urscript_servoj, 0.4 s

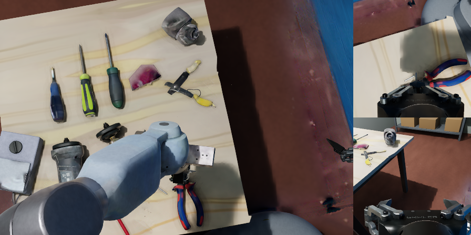R joints -113 76 71 135 20 -33 -38, 291 -327 93, 77 23 -60, 25 -97 -4, 103. L joints -66 -71 120 -113 -57 13 30, 344 73 68, -8 -15 -99, -86 51 -1, 2. Camera 207 160 1242, 23 -10 -97, -39 -92 0
servoj([-1.9781, 1.3343, 1.2319, 2.3572, 0.3465, -0.5780, -0.6552]) # right
rq_move(0) # right
servoj([-1.1432, -1.2402, 2.0903, -1.9762, -0.9919, 0.2312, 0.5311]) # left
rq_move(249) # left

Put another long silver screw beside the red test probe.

servoj([-1.2402, -1.0509, 2.2889, -2.0323, -0.3702, -0.2058, 0.6364]) # left
rq_move(255) # left
